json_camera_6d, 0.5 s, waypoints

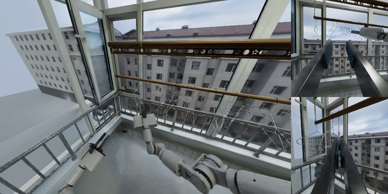R -30 74 751, -19 -74 64, 98 -9 18, 3. L -278 273 649, 49 -72 49, 85 25 -47, 28. Base. Camera 508, 0 -88 -47
{"right": {"position": [-0.030, 0.074, 0.751], "rotation": [0.078, -0.663, -0.744, 0.979, -0.090, 0.183], "gripper": 0.003}, "left": {"position": [-0.278, 0.273, 0.649], "rotation": [-0.211, -0.646, -0.734, 0.848, 0.252, -0.466], "gripper": 0.028}, "base": [0.000, 0.000, 0.000]}

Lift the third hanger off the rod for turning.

{"right": {"position": [-0.031, 0.062, 0.751], "rotation": [0.077, -0.664, -0.744, 0.979, -0.091, 0.183], "gripper": 0.000}, "left": {"position": [-0.278, 0.273, 0.649], "rotation": [-0.221, -0.643, -0.733, 0.847, 0.246, -0.471], "gripper": 0.028}, "base": [0.000, 0.000, 0.000]}
